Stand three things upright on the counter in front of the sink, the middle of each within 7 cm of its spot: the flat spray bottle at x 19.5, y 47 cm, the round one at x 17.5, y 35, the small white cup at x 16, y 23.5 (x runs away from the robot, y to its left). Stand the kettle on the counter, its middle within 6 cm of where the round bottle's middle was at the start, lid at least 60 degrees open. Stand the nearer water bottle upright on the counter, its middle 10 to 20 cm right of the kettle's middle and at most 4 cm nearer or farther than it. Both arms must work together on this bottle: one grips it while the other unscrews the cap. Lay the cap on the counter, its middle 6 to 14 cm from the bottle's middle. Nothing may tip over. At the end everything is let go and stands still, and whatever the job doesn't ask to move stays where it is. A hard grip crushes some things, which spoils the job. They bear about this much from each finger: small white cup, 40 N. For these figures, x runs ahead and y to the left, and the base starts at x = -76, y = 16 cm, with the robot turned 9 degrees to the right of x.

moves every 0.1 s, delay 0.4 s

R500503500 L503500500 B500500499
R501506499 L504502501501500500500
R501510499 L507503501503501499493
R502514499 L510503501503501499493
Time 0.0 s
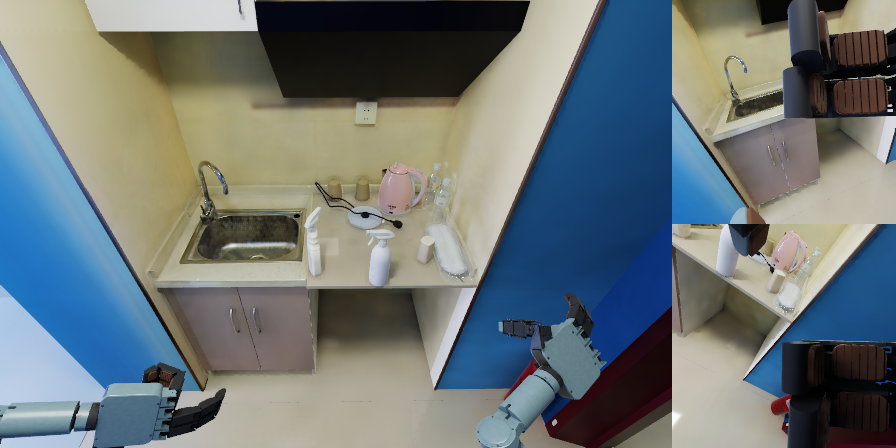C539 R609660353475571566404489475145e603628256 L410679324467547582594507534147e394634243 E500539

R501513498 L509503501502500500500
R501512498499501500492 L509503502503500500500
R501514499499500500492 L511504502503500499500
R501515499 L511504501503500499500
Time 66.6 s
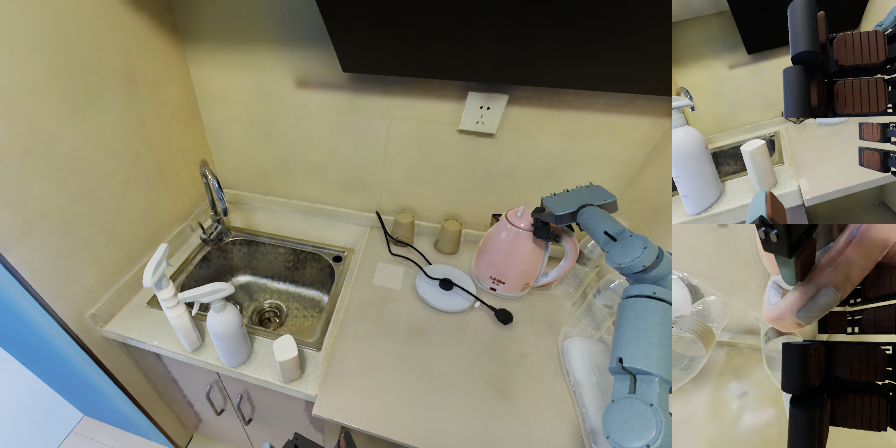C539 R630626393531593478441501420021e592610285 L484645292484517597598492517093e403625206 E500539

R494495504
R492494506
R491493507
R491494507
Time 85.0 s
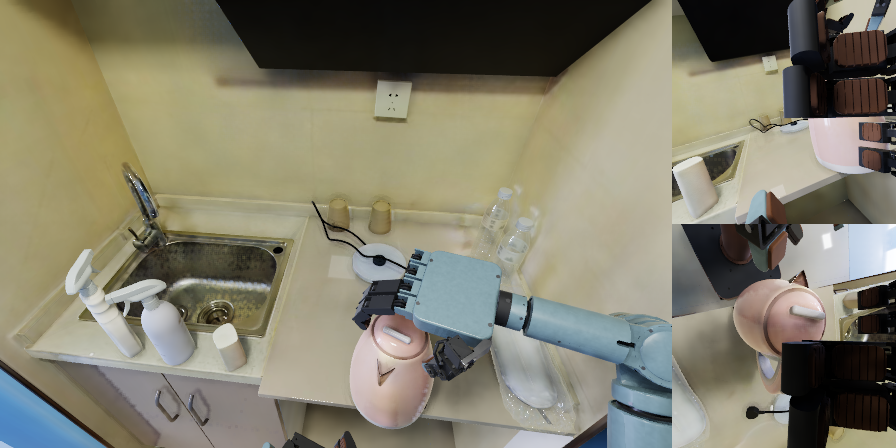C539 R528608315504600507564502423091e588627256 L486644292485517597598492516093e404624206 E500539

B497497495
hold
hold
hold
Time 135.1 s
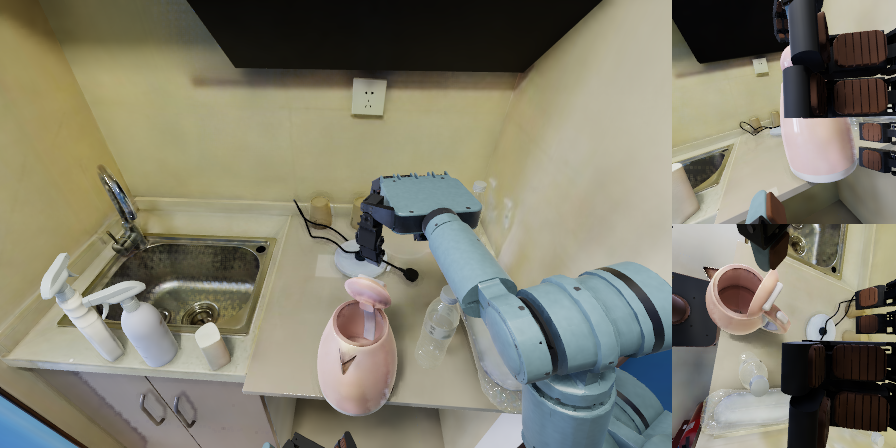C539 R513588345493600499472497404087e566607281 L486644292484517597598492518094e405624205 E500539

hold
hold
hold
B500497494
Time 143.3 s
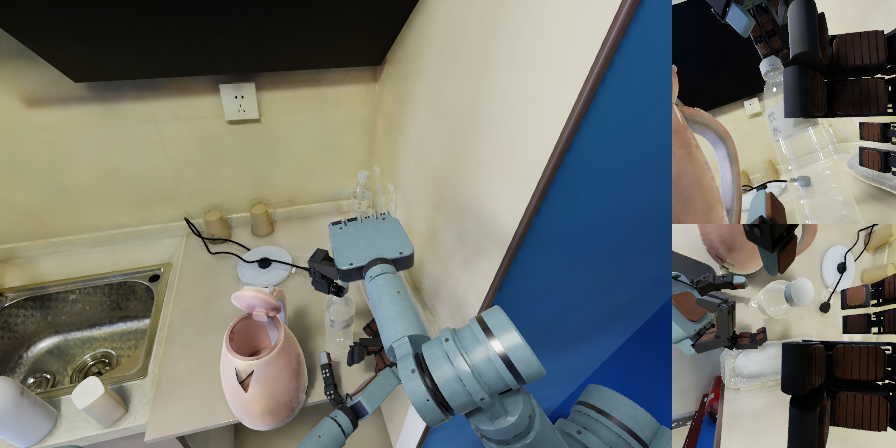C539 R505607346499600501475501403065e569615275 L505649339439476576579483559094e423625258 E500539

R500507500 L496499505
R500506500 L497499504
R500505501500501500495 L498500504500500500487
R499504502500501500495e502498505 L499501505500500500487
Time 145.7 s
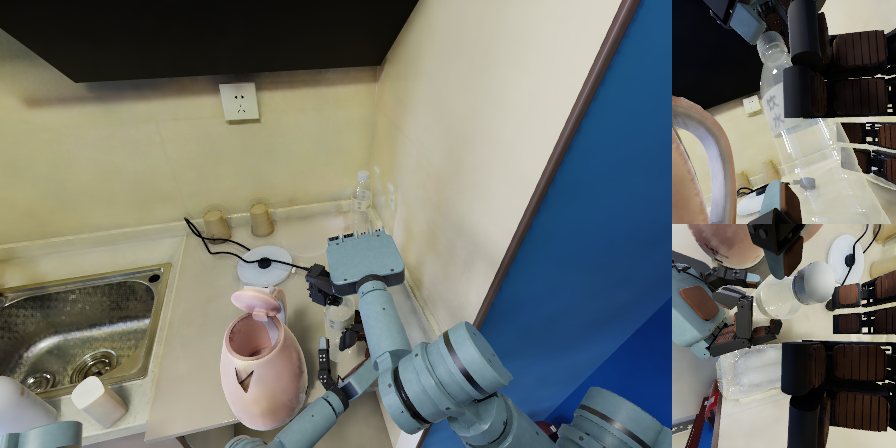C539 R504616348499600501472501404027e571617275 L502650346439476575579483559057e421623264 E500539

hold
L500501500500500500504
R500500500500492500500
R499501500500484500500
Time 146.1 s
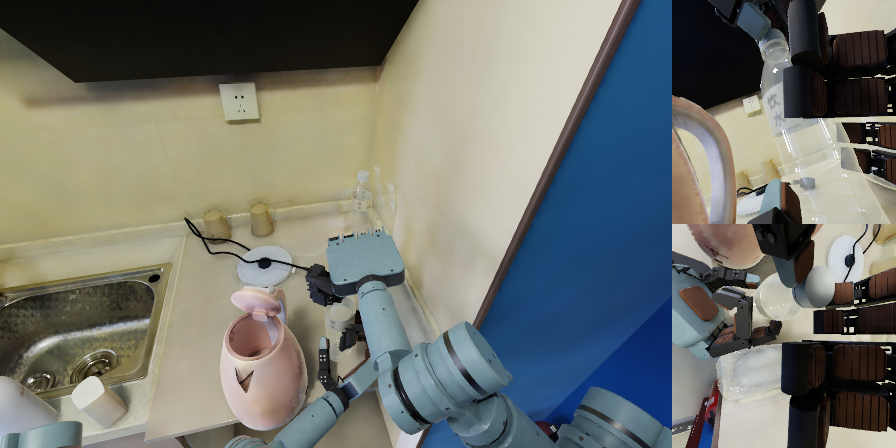C539 R504616348499600501472501404021e571617275 L502650346439476575579483559057e421623264 E500539

R502501502500482500500
R502501502500482500500
R503500503500483500500
R503500502500483500500
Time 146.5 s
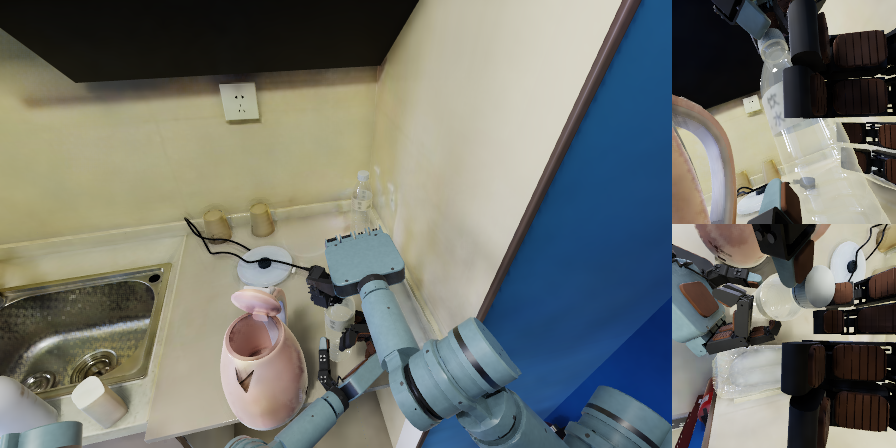C539 R503616348499600501485501401021e577617277 L502650346439476575579483559056e421623264 E500539

R501500501500482500500
R503501503500483500500
R503500503500491500528e517494507
R504500504500499500528e501502498
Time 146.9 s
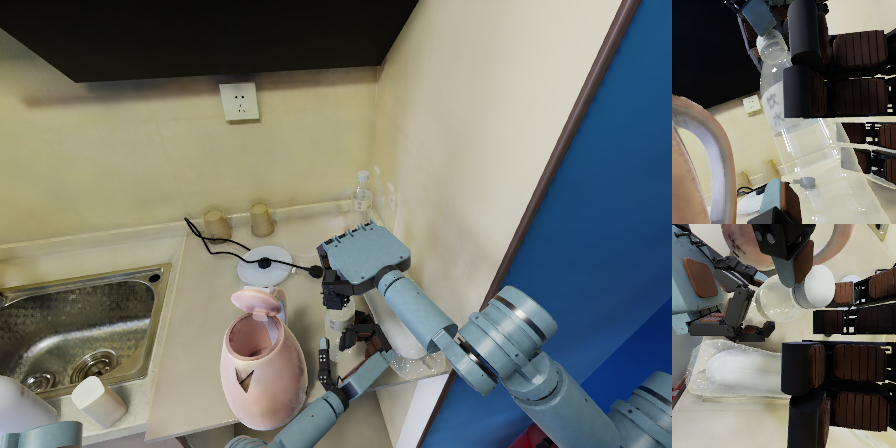C539 R503616348499600501513501401021e592616284 L502650346439476575579483559056e421623264 E500539

R499501500499500501511
hold
hold
hold
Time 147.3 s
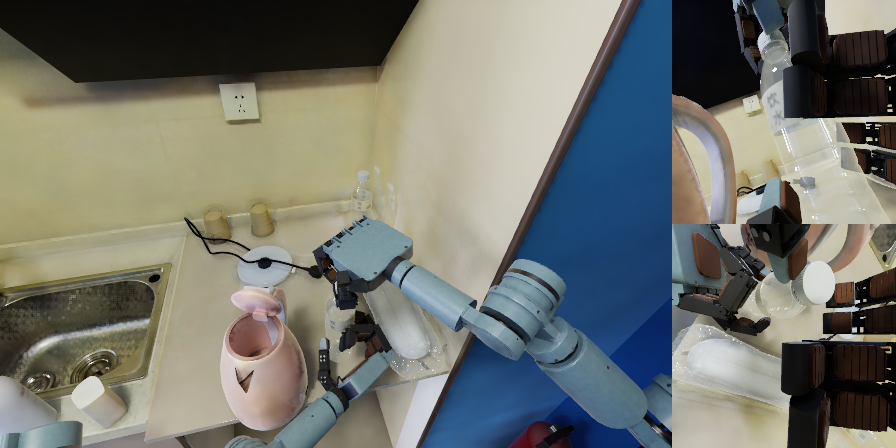C539 R504617348500600501529501404043e602613289 L502650346439476575579483559056e421623264 E500539

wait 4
R501500500500508500500
R501500499500516500500
R498500496500518500500
R498500497500518500500
R497499497500517501500
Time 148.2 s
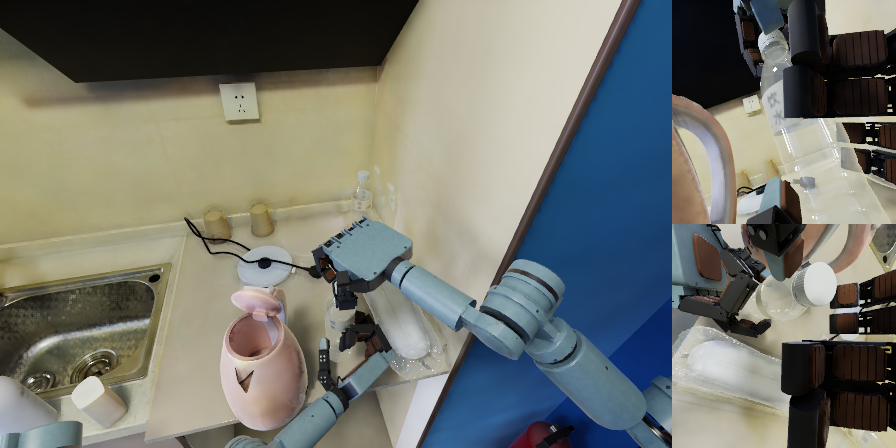C539 R504617349500600501523501403044e598615286 L502650346439476575579483559055e421623264 E500539

R497500497500517501500
R498501497499518500500
R499500498500518499500
R497499497500509500473
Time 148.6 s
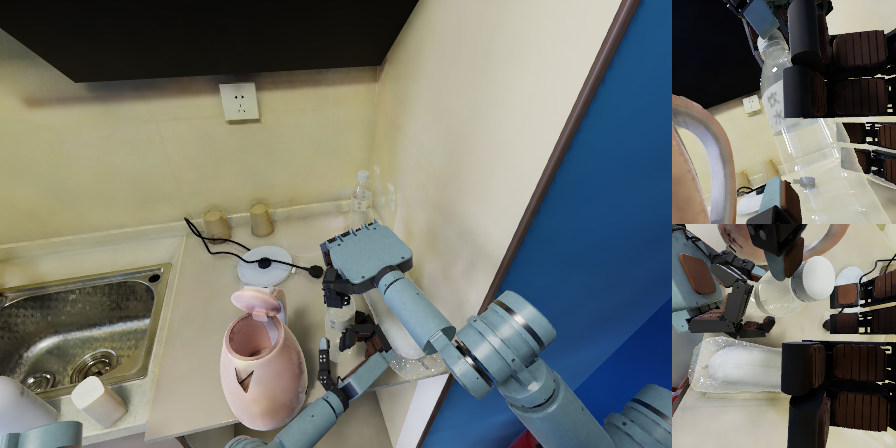C539 R504616349500600502495502400044e582619277 L502650346439476575579483559055e421623264 E500539

R497499498500501500473
hold
hold
hold
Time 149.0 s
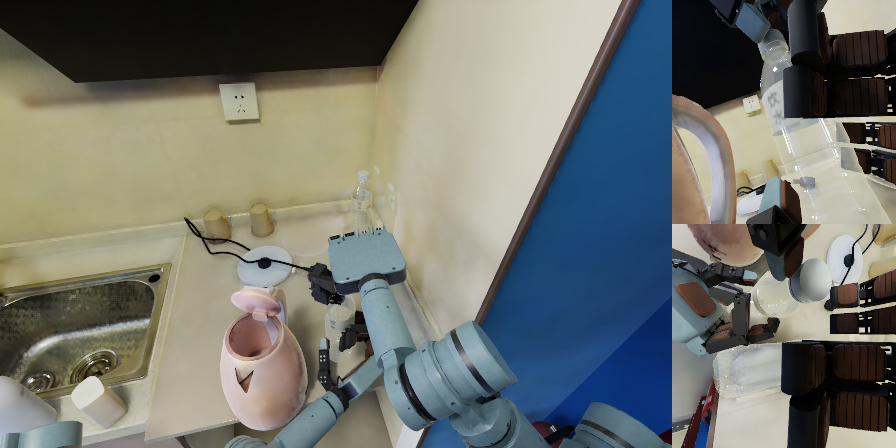C539 R504616348499600501473501404027e570618271 L502650346439476575579483559055e421623264 E500539

hold
R500501500500492500500
R500501500500484500500
R502501502500482500500
R502501502500482500500
R502500502500483500500
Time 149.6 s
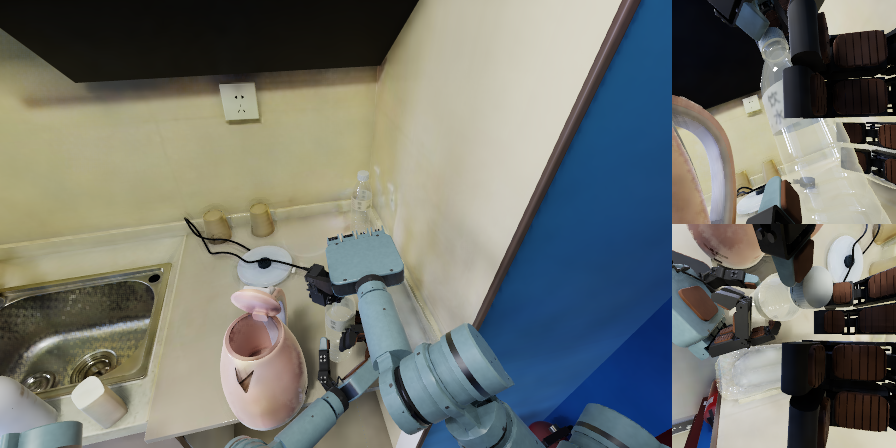C539 R504616348500600502478502402022e572619272 L502650346439476575579483559055e421623264 E500539

R502500503500483500500
R502500503500482500500
R503501502500482500500
R503499503500491500500e517493509
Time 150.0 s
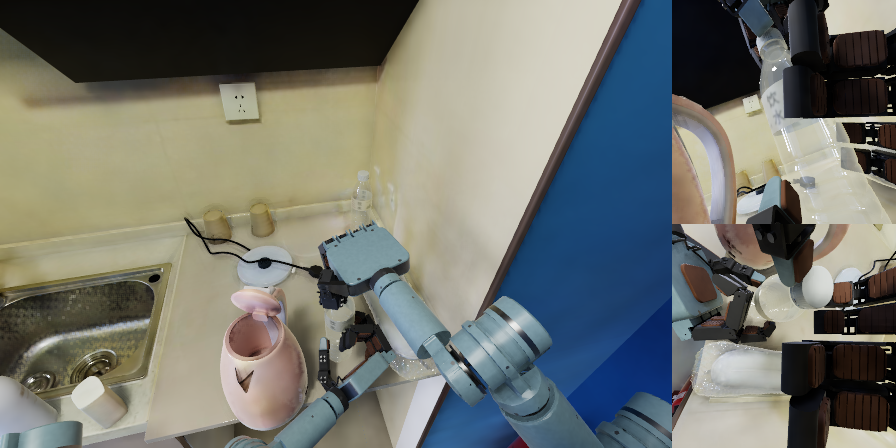C539 R503616348500600501506501400022e587619279 L502650346439476575579483559055e421623264 E500539

R504496504e498502498
R500494499
R500492500
R499489500
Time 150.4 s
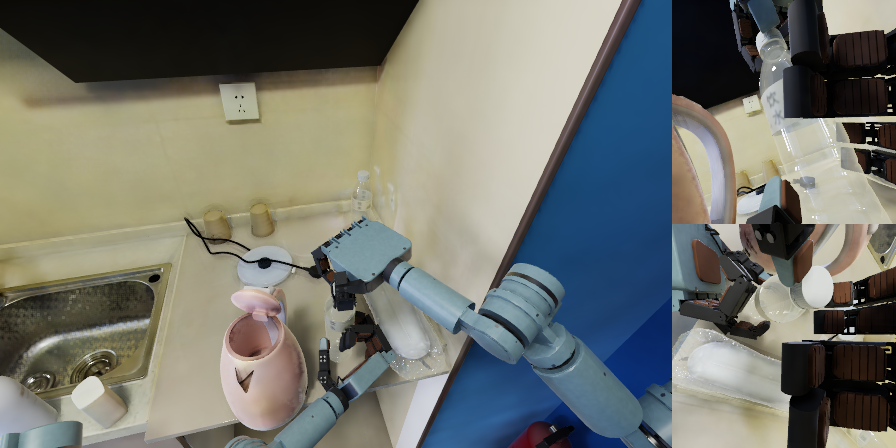C539 R504616348500600502529502404022e600615287 L502650346439476575579483559054e421623264 E500539

R500487500
R500492500e491503497
R500492500e489504495
R498489499
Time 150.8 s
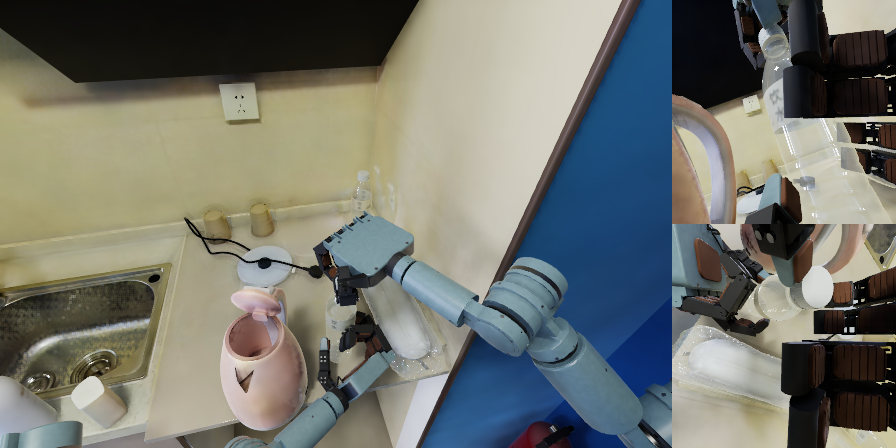C539 R504613348500600501528501404022e599615287 L502650346439476575579483559054e421623264 E500539

R499490500
R500492500
R500492500
R500495500e492502497
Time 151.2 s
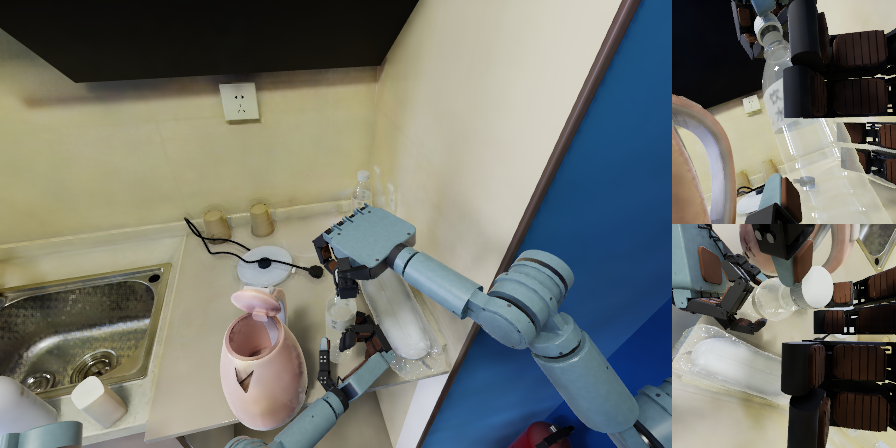C539 R504609348500600501528501404022e596614287 L502650346439476575579483559053e421623264 E500539

Re493504495
hold
hold
hold
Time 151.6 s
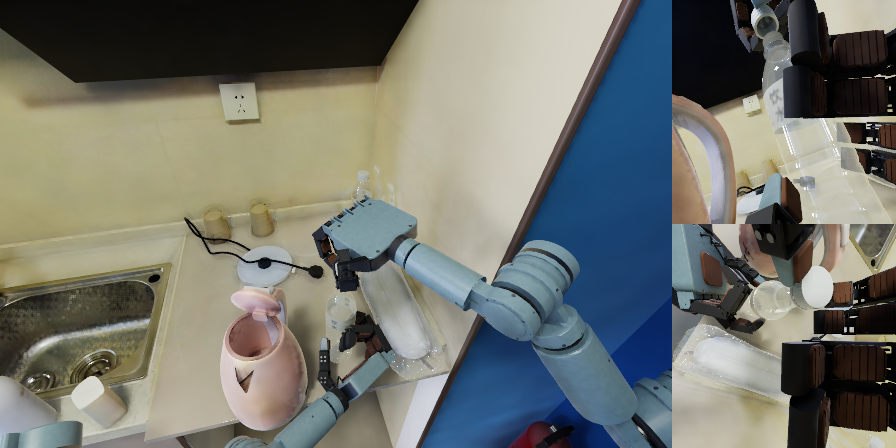C539 R504605349500600502528502404022e595613288 L502650346439476575579483559053e421623264 E500539

R502499501
R505499502
R510499504500502500500 L500500500500500500514
R513498506e500504496 L500500500500500500510
R508498504e497504495
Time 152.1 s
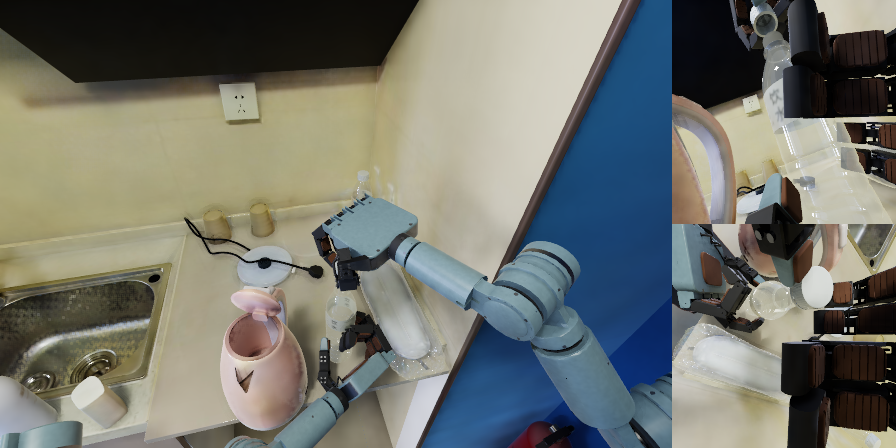C539 R504605348499600501529501404022e594614287 L502650346439476575579483559053e421623264 E500539

R507499503499502500500 L500500499500500500516
R510498504 L499500499500500500518
R509498503 L500500499499500500508
R508499503500501500500 L499499497500500500519
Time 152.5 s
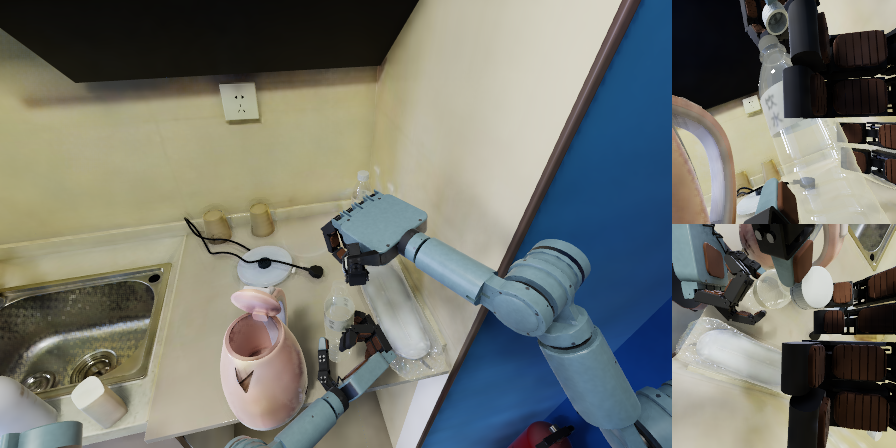C539 R508604350500600502527502404022e595614286 L502650346439476575579483559058e421623264 E500539

R508498504500502500500 L497498495500500499519
R509498504e499503496 L497497495500500500509
R506499502e497504495 L498499496
R503500500 L501500495499500500509
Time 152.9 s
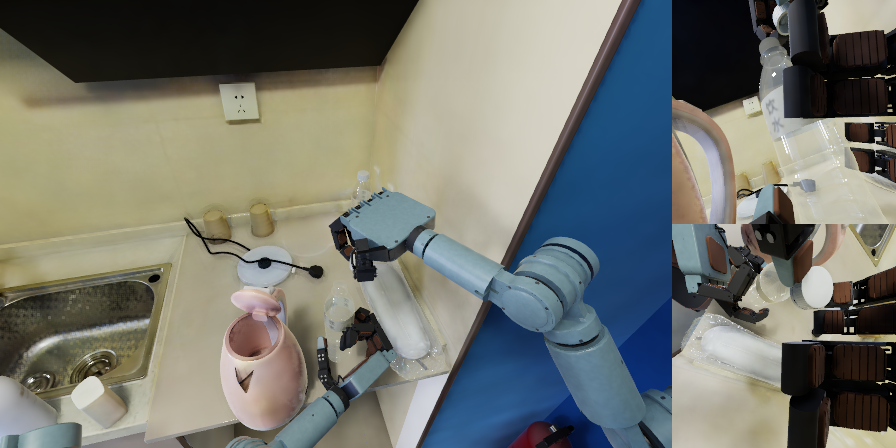C539 R512604352500600501524501403022e596615286 L503648345439476575579482558084e420623262 E500539

R503500501500501501500 L502499494500500500509
R504500502 L502499494
R503500501 L501499495
L502500496
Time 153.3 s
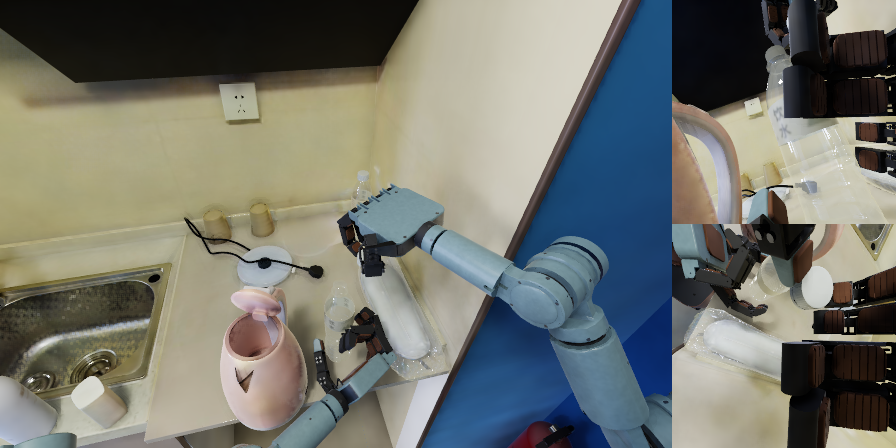C539 R514603353500600501524501403022e596615285 L502647344439475575579483558093e420624260 E500539

L503500496
L503499496
Re494502497 L502500496
Re493502497 L502500497
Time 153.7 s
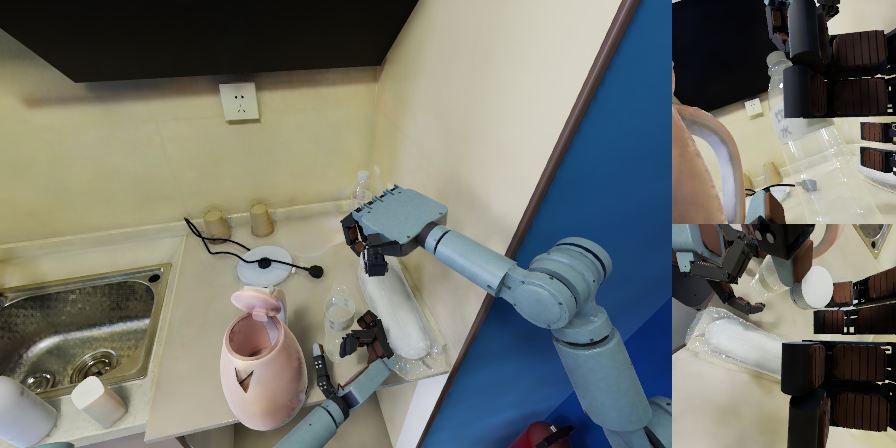C539 R516603353500600501523501403022e596616285 L502647342439475575579483558096e420625259 E500539

L502500497
L502500497
L502500498
hold
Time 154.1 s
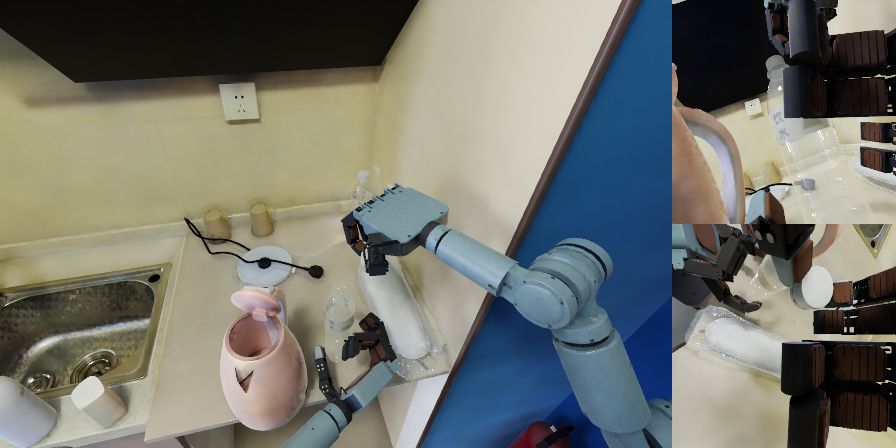C539 R516603353499600501523501403022e596616284 L504647340439475575579483559096e421625258 E500539

L501500498
L501500498
L501500498
L501499498
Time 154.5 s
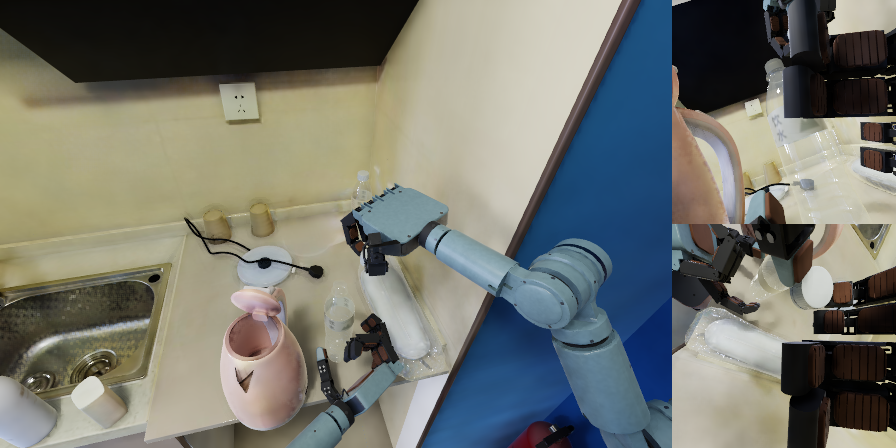C539 R516603353499600501523501403022e595616284 L504647340439476575579483559096e422625257 E500539

L501499498
L501500498
Re494502497 L501500498
Re494502497 L502500497
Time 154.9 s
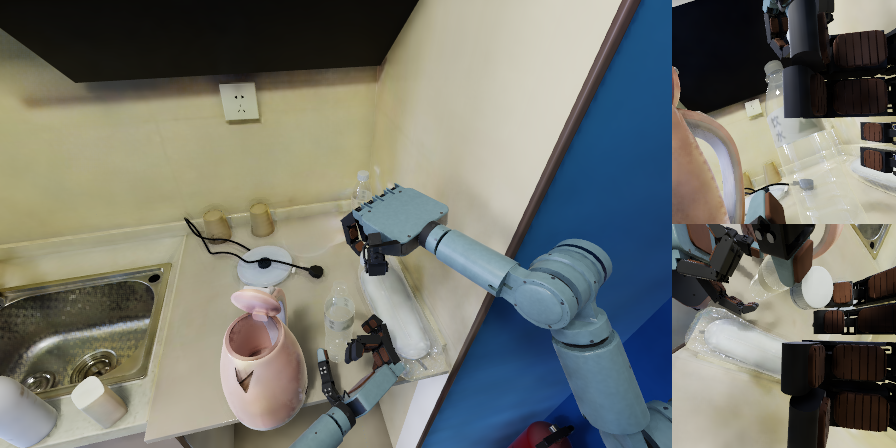C539 R516603353499600501523501403022e595616284 L505647339439475575579483558096e422625256 E500539

L502500498
L501500499
hold
hold
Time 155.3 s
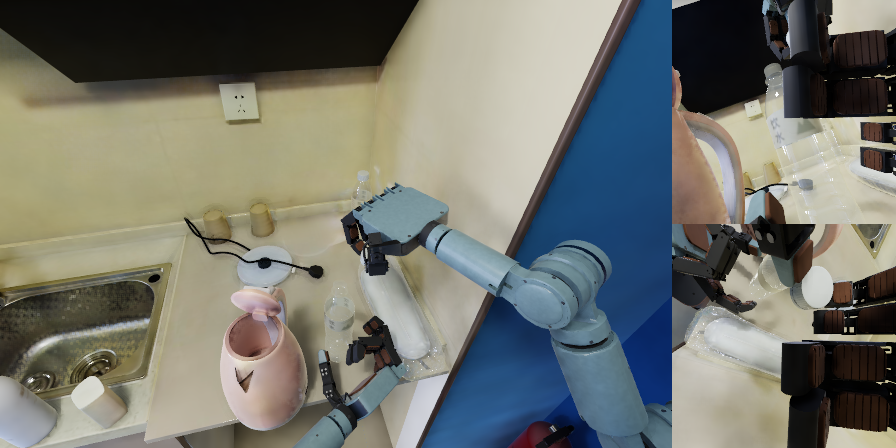C539 R516603353499600501523501403022e594617283 L505647338439475575579483559096e422625256 E500539

hold
hold
hold
L500497497501502499500e495501501
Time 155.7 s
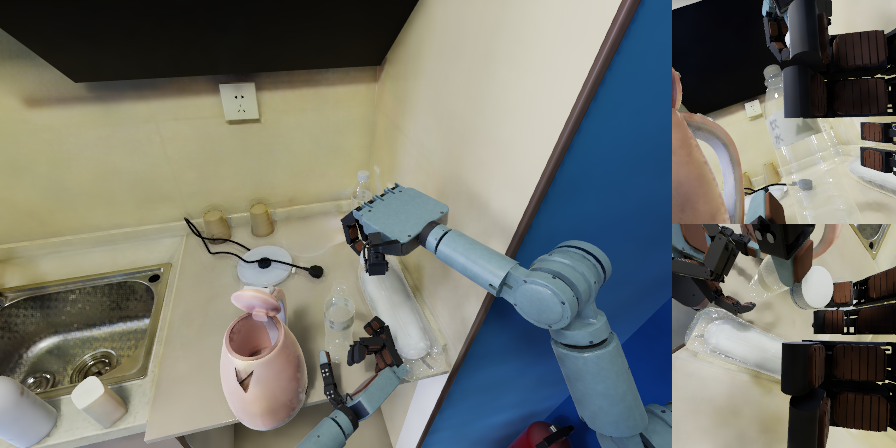C539 R516603353499600501523501403022e594617283 L506647338439475575579483559096e423625256 E500539

L500490488505508498500e478503507
L499486475508516498500e458502516
L494491459508522499500e442498522
L485501444505526501500e433491523
L474511435500527504500e431484522
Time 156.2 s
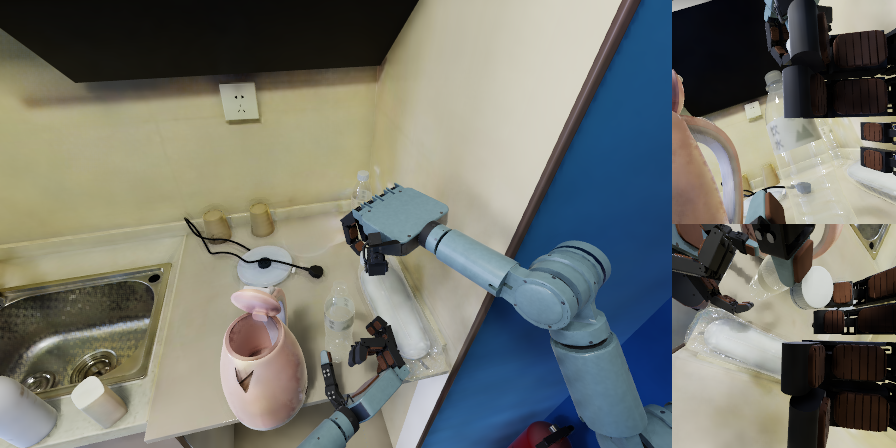C539 R516603353499600501523501403022e594617283 L506645335442474578582479554096e417625258 E500539

L466517436496523506500e437478518
L466516447494517505500e451479512
L477510468496510503500e472486506
L490504488499504502500e489494503
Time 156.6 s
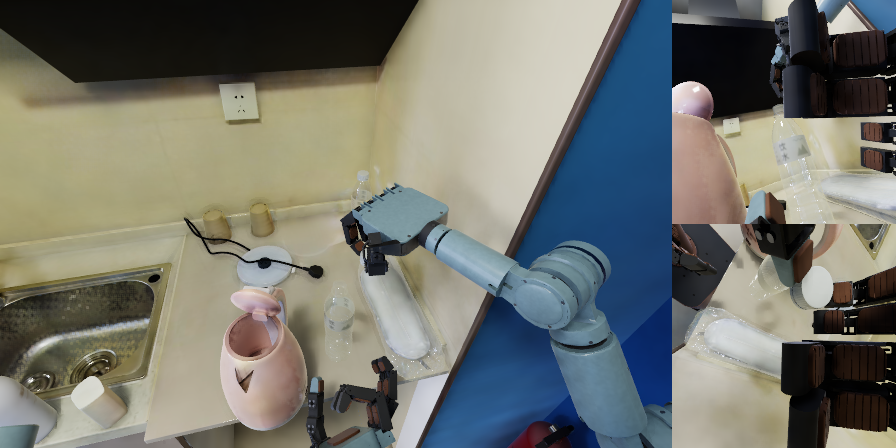C539 R516603353499600501523501403022e594617283 L501644312474471592595477519096e394622265 E500539

L498502499
hold
hold
hold
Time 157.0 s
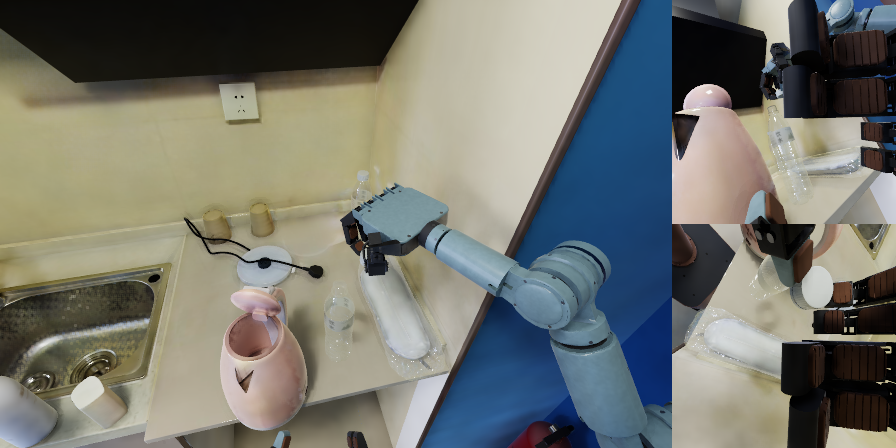C539 R516603353499600501523501403022e594617283 L491650297492476597599483504096e378616269 E500539

R500502502500501500500e498501498
R500507505500503502500e495506492
R501516508499506504500e492512482
R503526510499509505500e488516473
R504534510499511505500e486519465
R506544506499512505500e483519458
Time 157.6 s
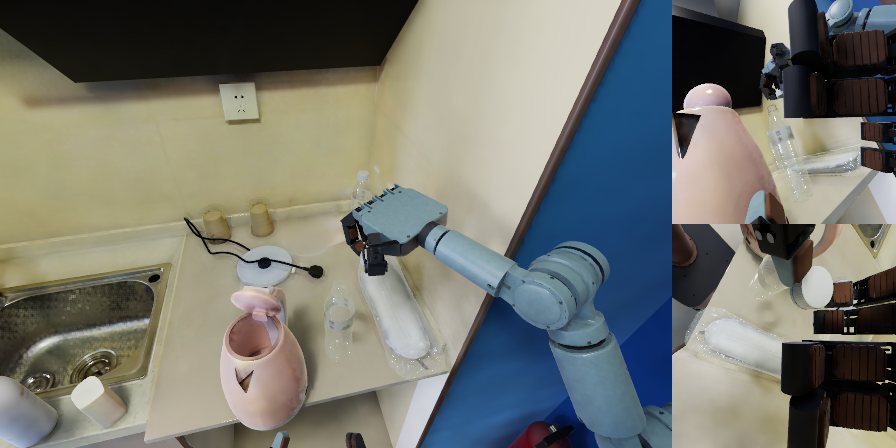C539 R516604354498600501521502402022e592619280 L491650297492476597599483504096e378616269 E500539

R508551500499512503500e482517452
R510556494499512501500e481513449
R509559484498511499500e481509447
R508561475498509497500e480504446
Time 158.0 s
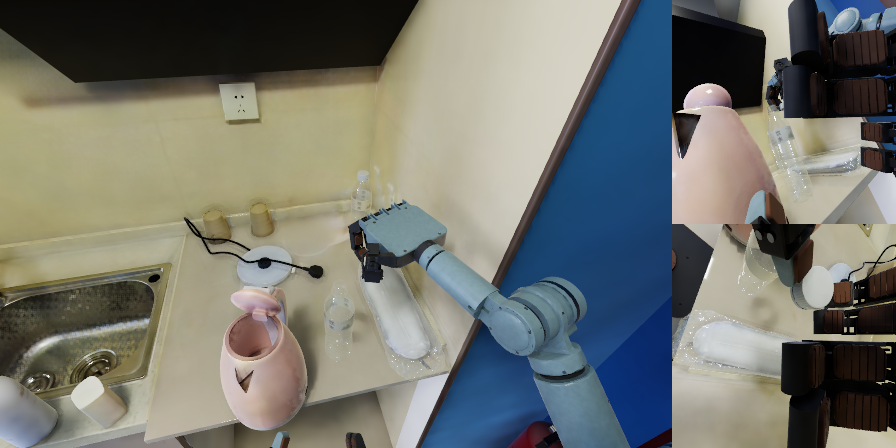C539 R518617359491600502504503400022e587625267 L491650297492476597599483504096e378616269 E500539

R505557469498506496500e482499448
R501552464498505496500e483495453
R499544464498503496500e485493459
R497534467498501497500e490493469
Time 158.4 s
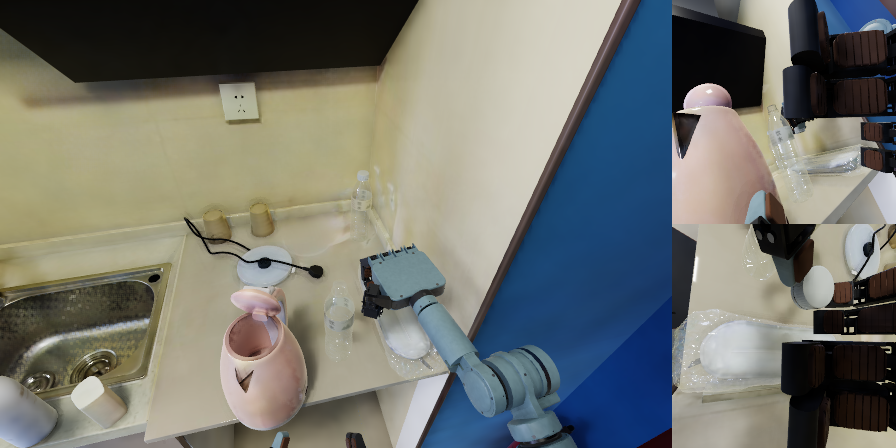C539 R522641354492600503488502401022e579629245 L491650297492476597599483504096e378616269 E500539

R496525473499500498500e492493476
R497514484e495496487
R500505495e498498495
hold
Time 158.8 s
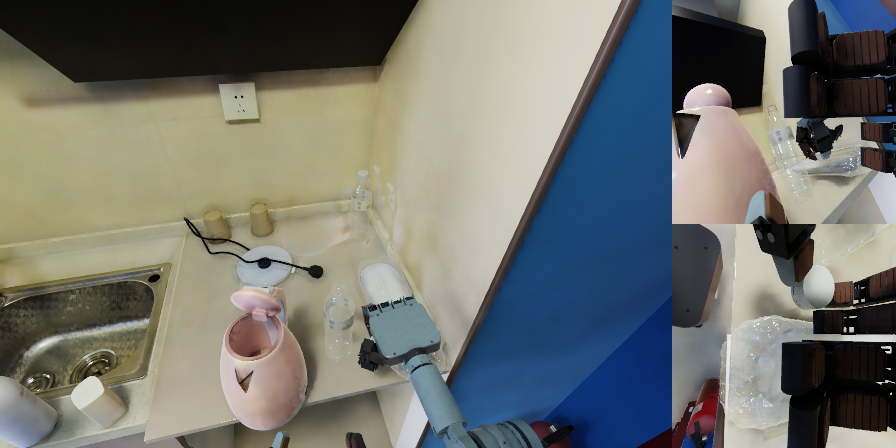C539 R522660340498600502483501402021e573627228 L491650297492476597599483504096e378616269 E500539

hold
hold
hold
R500502500
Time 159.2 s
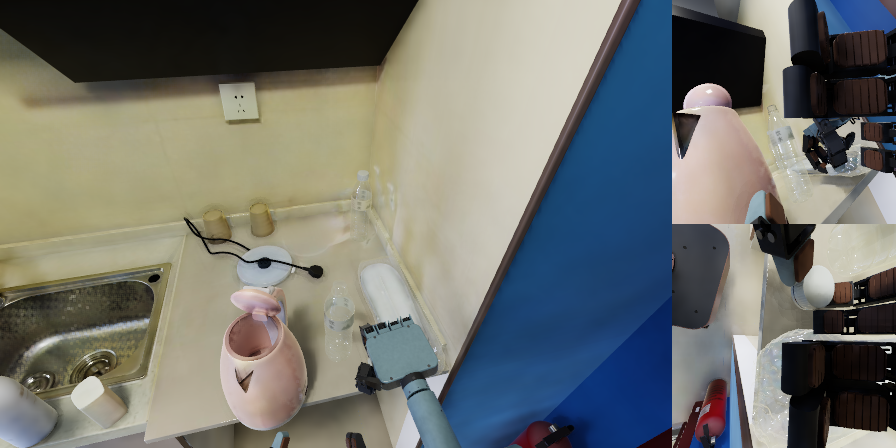C539 R522664336500600501483501401021e571626223 L491650297492476597599483504096e378616269 E500539

R500504500
R500507500
R500509499
R500509499
R500509500
R500508500
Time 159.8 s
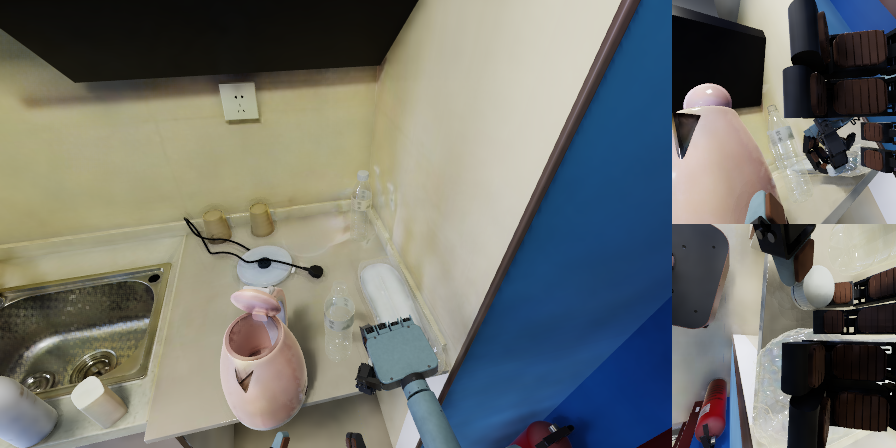C539 R522665336500600501483501401021e571626224 L491650297492476597599483504096e378616269 E500539

R500505500
R500502500499500500526
R499501500499500500526
R499501500500500500510
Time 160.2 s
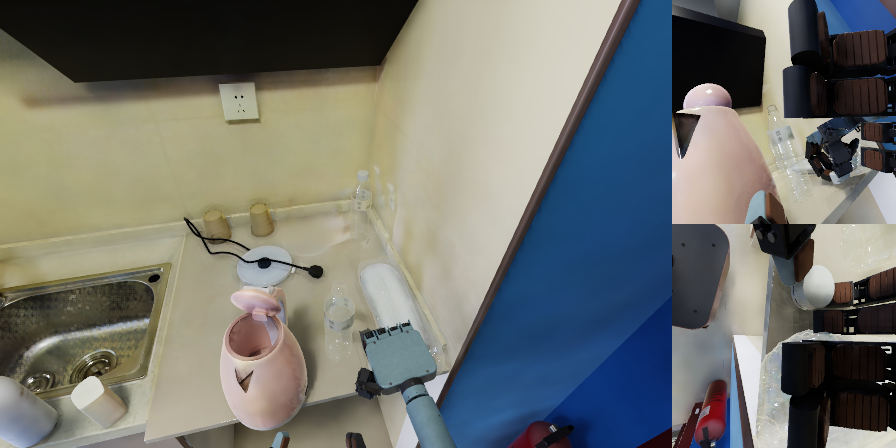C539 R522669336500600501483501401021e571626224 L491650297492476597599483504096e378616269 E500539

R500500501
hold
hold
R500496500
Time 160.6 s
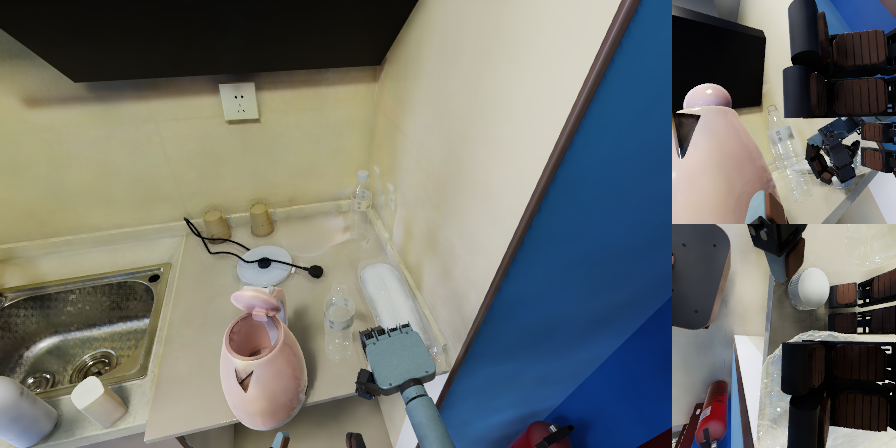C539 R522670336500600501483501401042e571626224 L491650297492476597599483504096e378616269 E500539

R500492500
R500489500
R500487500
R500491500
R501491498
R502488497
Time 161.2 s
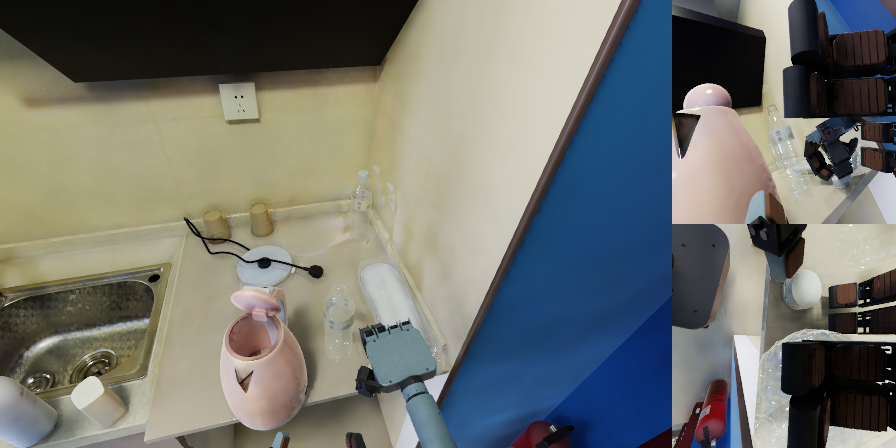C539 R522666336500600501483501401042e571626224 L491650297492476597599483504096e378616269 E500539

R502489497
R502490497
R503488496
R503488496
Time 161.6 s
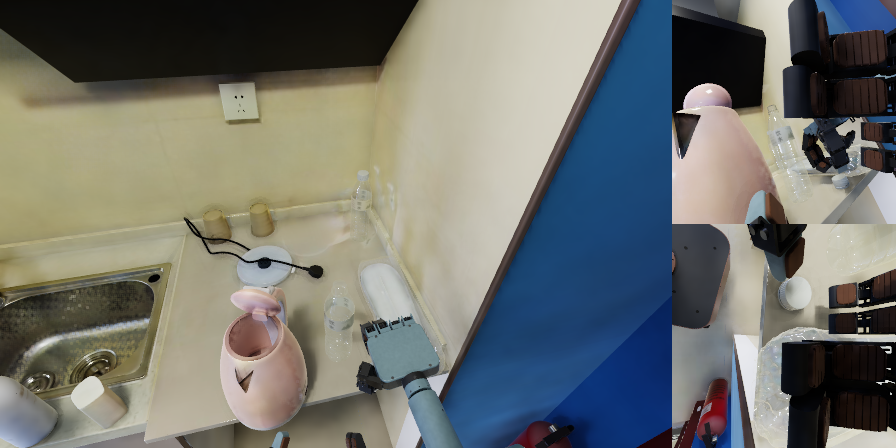C539 R522662336500600501483501401042e572626223 L491650297492476597599483504096e378616269 E500539

R502490496
R502490497
R501494498
hold
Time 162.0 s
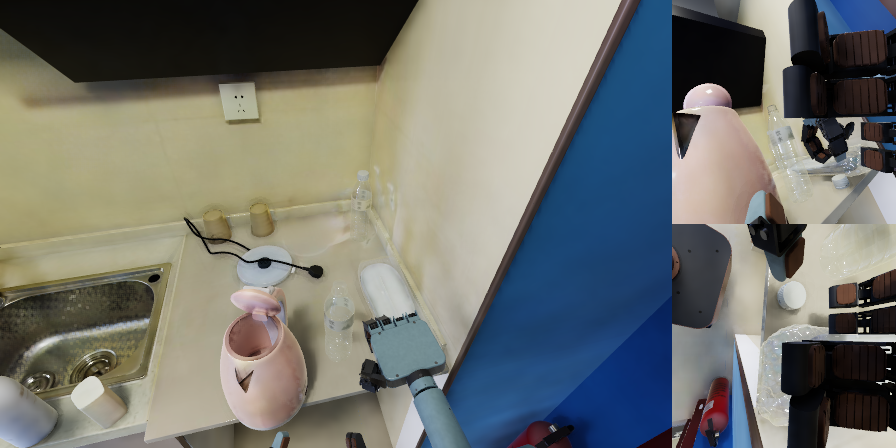C539 R523657334500600501483501402042e573626221 L491650297492476597599483504096e378616269 E500539

hold
hold
hold
hold
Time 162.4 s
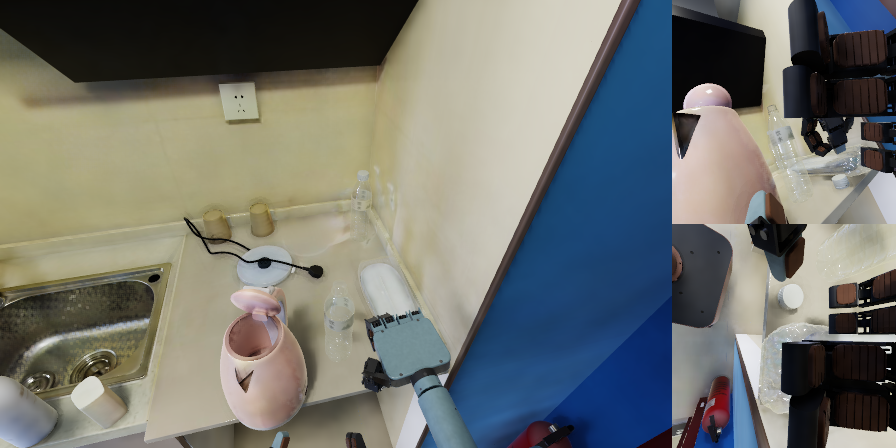C539 R524654333500600501483501402042e574626220 L491650297492476597599483504096e378616269 E500539

hold
hold
hold
hold
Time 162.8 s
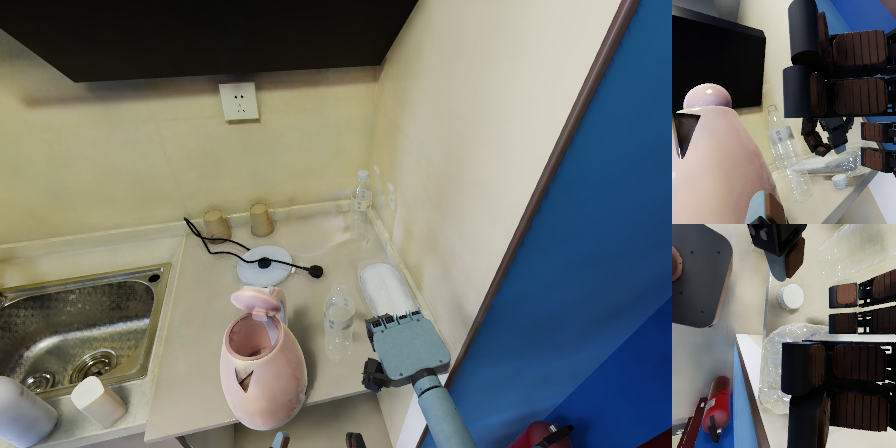C539 R524654333500600501483501402042e574626220 L491650297492476597599483504096e378616269 E500539

hold
hold
hold
hold
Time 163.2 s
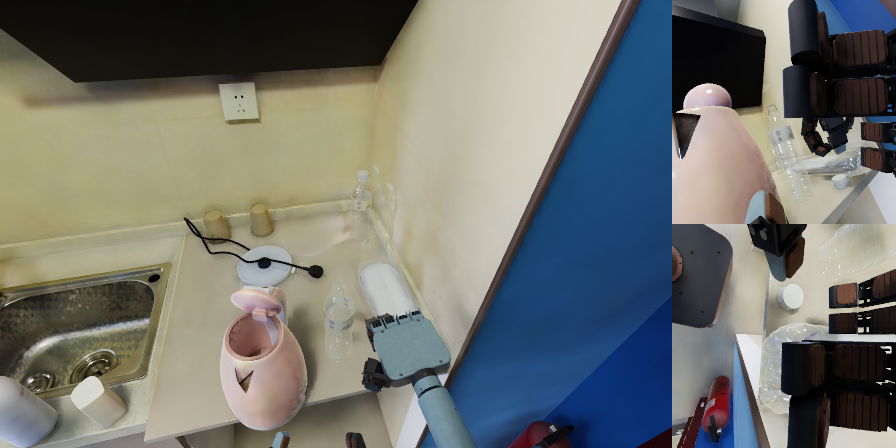C539 R524654333500600501483501402042e574626220 L491650297492476597599483504096e378616269 E500539

hold
hold
hold
hold
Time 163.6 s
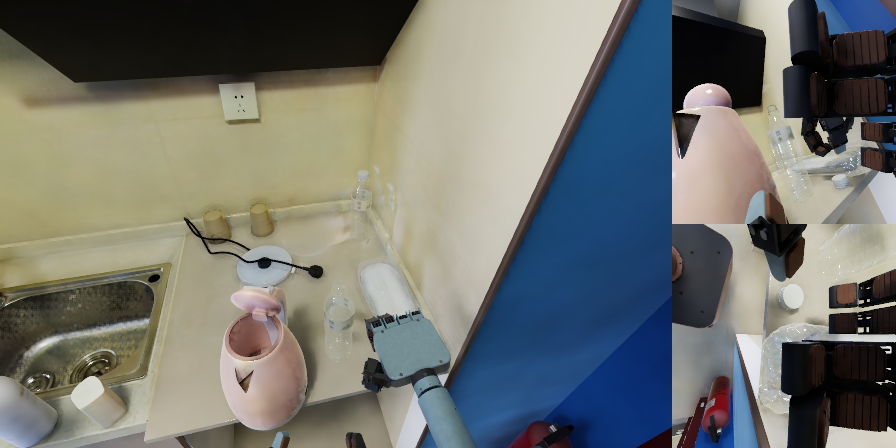C539 R524654333500600501483501402042e574626220 L491650297492476597599483504096e378616269 E500539

done
